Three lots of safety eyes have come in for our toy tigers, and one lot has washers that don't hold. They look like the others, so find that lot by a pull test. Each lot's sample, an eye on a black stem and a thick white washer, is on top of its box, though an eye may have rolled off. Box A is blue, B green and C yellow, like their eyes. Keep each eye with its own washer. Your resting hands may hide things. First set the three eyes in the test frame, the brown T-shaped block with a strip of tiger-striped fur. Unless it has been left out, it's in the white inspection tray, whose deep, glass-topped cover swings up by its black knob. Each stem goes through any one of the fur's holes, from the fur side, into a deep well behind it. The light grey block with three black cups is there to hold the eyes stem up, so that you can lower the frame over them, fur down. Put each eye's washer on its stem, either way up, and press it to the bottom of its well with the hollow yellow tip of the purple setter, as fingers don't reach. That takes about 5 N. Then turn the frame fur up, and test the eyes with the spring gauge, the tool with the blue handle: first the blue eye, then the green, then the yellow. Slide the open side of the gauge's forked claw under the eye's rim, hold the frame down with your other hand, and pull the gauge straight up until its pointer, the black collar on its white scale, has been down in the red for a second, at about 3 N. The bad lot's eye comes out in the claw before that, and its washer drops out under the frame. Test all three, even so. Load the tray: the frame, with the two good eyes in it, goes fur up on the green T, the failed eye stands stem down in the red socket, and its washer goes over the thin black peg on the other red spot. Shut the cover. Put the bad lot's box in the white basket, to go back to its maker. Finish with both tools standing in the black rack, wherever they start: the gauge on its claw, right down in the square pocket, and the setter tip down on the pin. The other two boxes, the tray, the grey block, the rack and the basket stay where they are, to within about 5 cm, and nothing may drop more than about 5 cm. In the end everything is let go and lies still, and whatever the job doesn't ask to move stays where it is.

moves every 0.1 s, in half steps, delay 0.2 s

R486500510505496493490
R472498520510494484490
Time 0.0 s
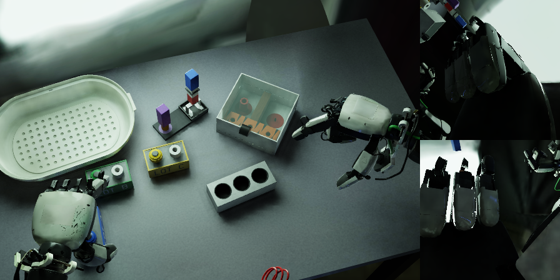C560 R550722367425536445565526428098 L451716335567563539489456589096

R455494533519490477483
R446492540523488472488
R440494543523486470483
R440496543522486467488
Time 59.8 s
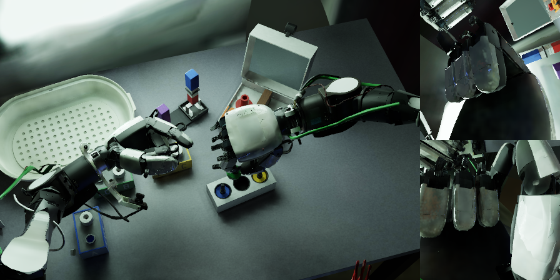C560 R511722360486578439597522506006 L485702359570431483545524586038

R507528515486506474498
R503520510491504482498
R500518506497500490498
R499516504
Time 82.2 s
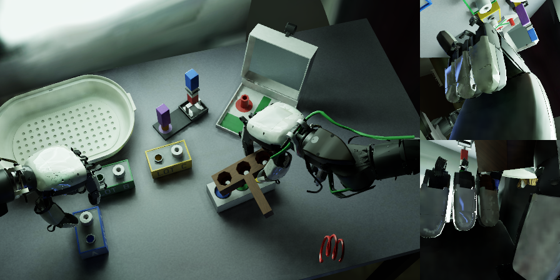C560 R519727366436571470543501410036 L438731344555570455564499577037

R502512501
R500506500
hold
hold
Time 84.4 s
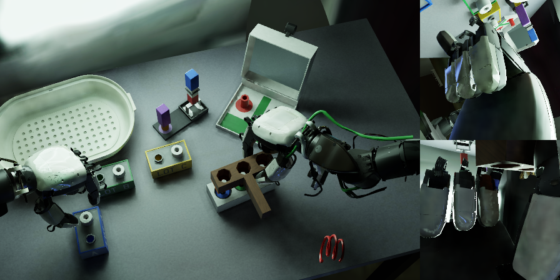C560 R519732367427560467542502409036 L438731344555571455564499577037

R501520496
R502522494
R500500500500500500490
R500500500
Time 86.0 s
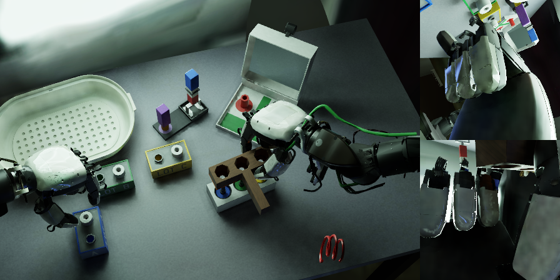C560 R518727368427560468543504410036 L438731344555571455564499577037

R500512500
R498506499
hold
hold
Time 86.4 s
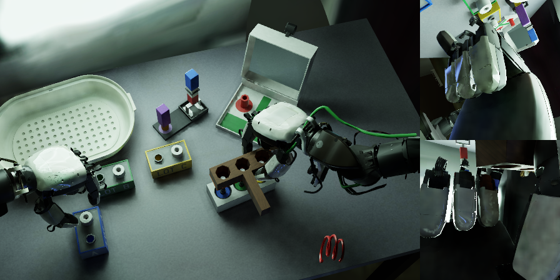C560 R518728367427560468542503410036 L438731344555571455564499577037

hold
R501504498501500503490
R502508494499498504490
R503512492
R502510494
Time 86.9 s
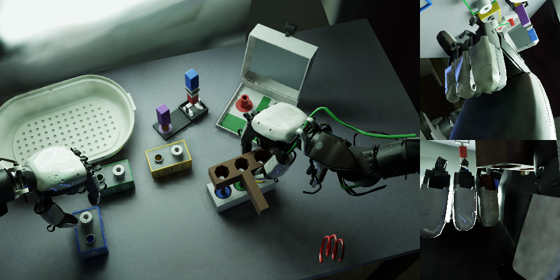C560 R518729367425558467542504410036 L438731344555571455564499577037

R499504497
hold
hold
hold
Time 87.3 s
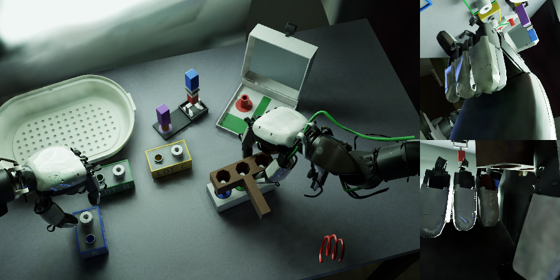C560 R519730366426558467543503410036 L438731344555571455564499577037

R500502500
R500506500
R500512500
R500516500
R500512500
R500512500
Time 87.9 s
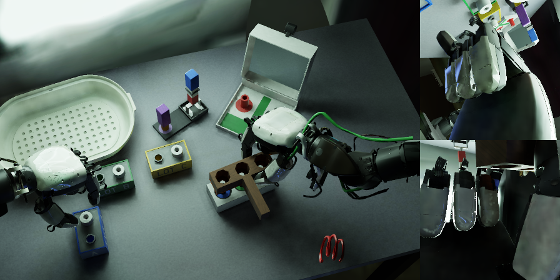C560 R518732366425558467543504410036 L438731344555571455564499577037

R500514500
R500512500
R501512498
R500514500
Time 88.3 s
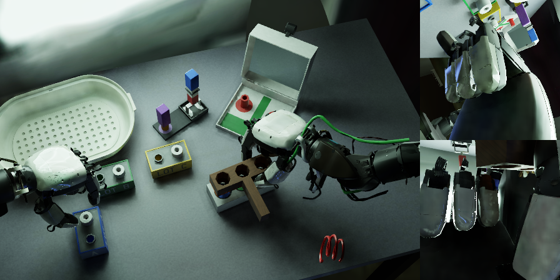C560 R519734366426558467543504410036 L438731344555571455564499577037

R500512500
R498512499
R498514499
R500512500
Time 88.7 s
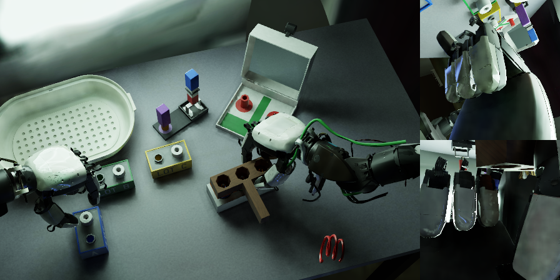C560 R519736366426558467543504410036 L438731344555571455564499577037

R500512500
R500514500
R500512500
R501506498
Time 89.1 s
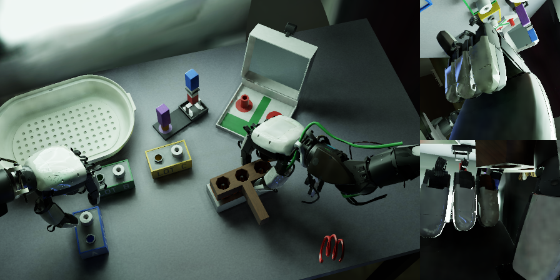C560 R519739366426558467543504410036 L438731344555571455564499577037

hold
hold
hold
R500502500500500500523
R500502500500500500523
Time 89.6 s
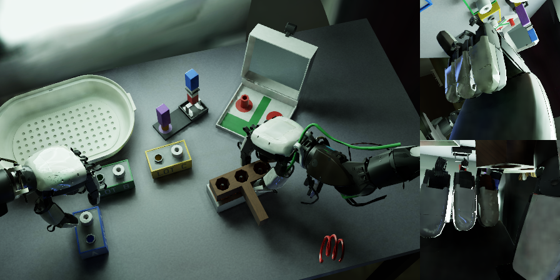C560 R518739366426558467543504410036 L438731344555571455564499577037

R500502500500500500516
R501502498500498500510
R500502500500500500507
R502500501501500498505
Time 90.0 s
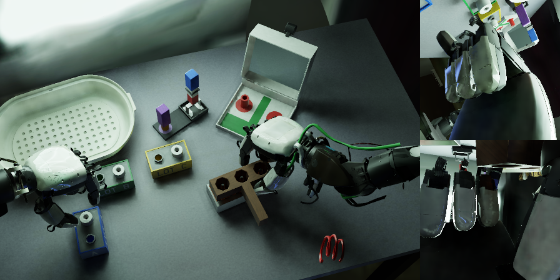C560 R518739366425558467543504410047 L438731344555571455564499577037

R500500500498500499505
R500500500500500500505
R500476500 L500506500
R500458500 L500510500
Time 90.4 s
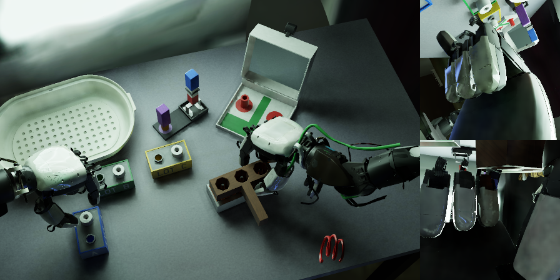C560 R518739366426558467543504410048 L438731344555571455564499577037

R499448502 L502512501
R503466503 L504508501
R503484503 L502516501500500500500
R502496501 L502522501
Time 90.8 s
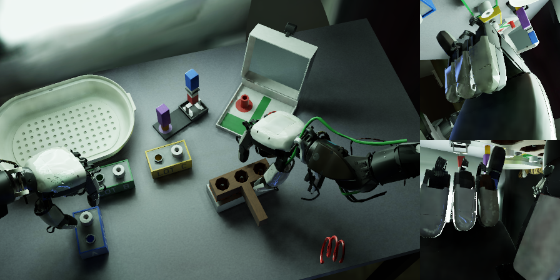C560 R518732367425558467543504410049 L438733344555571455564499577037

L503524499
L506514500
L504512499
L502512501
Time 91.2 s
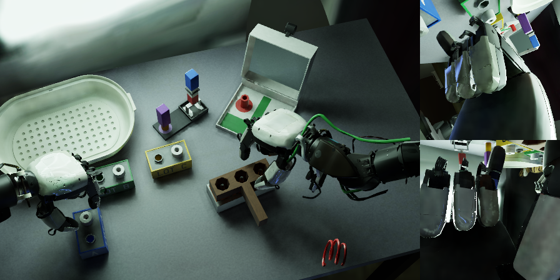C560 R518732367425558467543504410049 L437737344554571455564500577036

L503516499498498499500
L504516499
L504514501
L502508501
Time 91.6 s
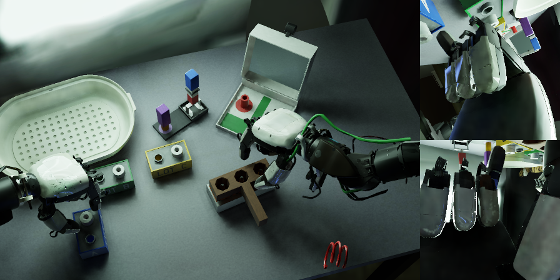C560 R518732367425558467543504410049 L438739343555571455563500578036

L502504501
hold
hold
hold
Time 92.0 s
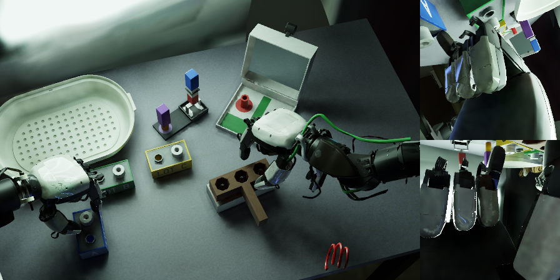C560 R518732367425558467543504410049 L438740344555570456563500578036

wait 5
L504498501
L504494501
L499494502501500503474
L499496502499500502474
L496496499500500500482
L494496498500500500489
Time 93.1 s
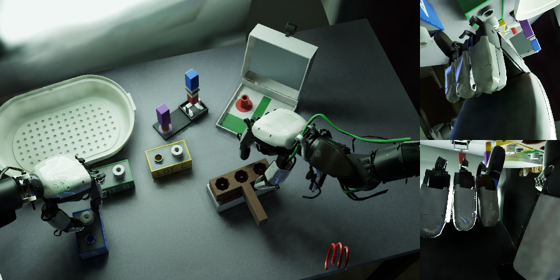C560 R518732367425558467543504410049 L439740344555571456563500577023

L494496498500500500489
L496496499500500500489
R517486495499500497500 L500480500
R534474489498502493500 L504464501
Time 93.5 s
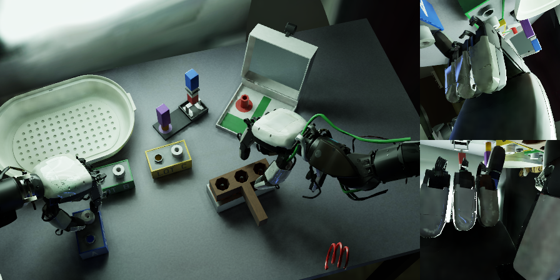C560 R518732367425558467543504410049 L438740344555571456563500577023

R554468485499504491500 L529458508500502500490
R567470483498506489500 L550462515502504501490
R567476485500506489500 L556470515502506501490
R563496484500506489500 L565480514500508500490
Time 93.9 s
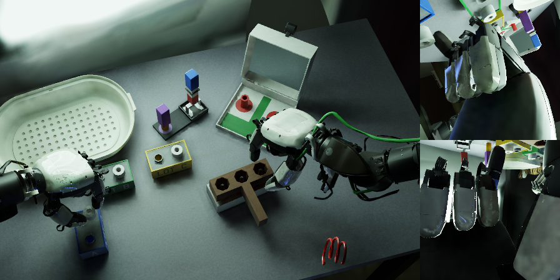C560 R526728363429562467543501410049 L442734345554571455564501577023

R565514483500504487500 L569488516500508500490
R566526481498504487500 L572488519503508499490
R542516489501502492500 L574490518503508499490
R519506500 L576490518500508500490
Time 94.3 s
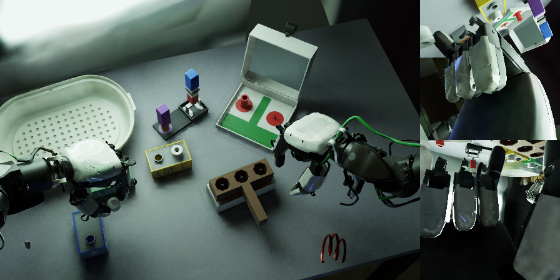C560 R538729359433567468540496408049 L455731348551571452568500573023

L579490517500510500490
L580490520503510499490
L581490518501510498490
L578492519500510500490
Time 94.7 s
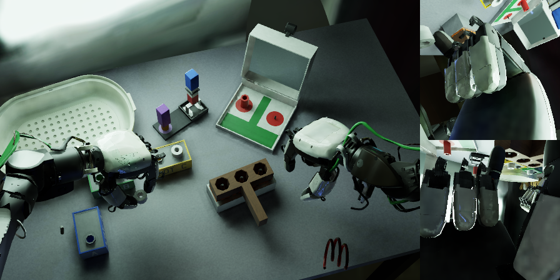C560 R540730359434568469540497408049 L469729352549571450571500570023

L580492520500510500490
L582492520501510498490
L581490518503510499490
L577490516503508499490
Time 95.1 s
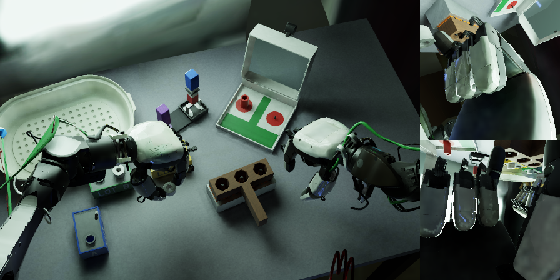C560 R540730359434568469540497408049 L483728355546571447575501566023

L569492514501508498490
L559494514500508500490
L548494513500506500490
L537494509
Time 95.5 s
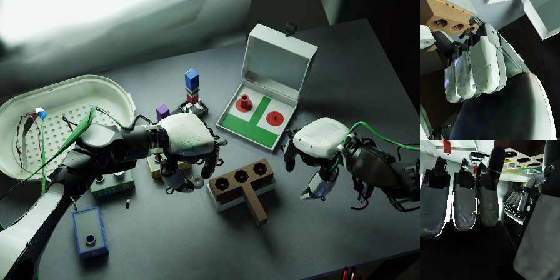C560 R540730359434568469540497408049 L495726358544571445578501562023

L528502506501504498490
L521508505
L520508505
L518508502
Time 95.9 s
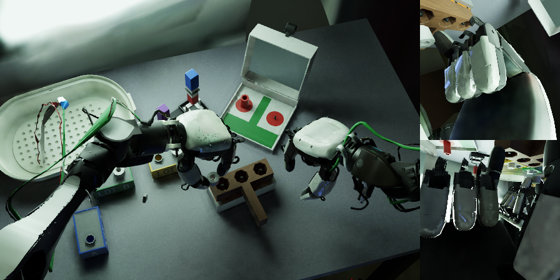C560 R540730359434568469540497408049 L501726359542571444580500560023

L516508503
L514508503500502500490
L513508505
L510506501
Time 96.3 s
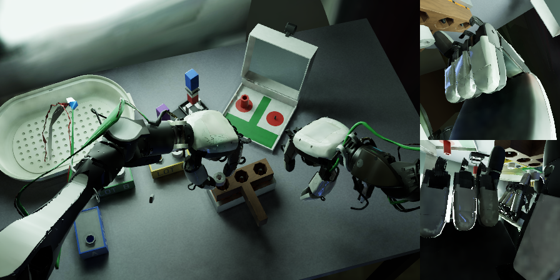C560 R540730359434568469540497408049 L503728360542571444580500560023

L504502499
L502500501
hold
hold
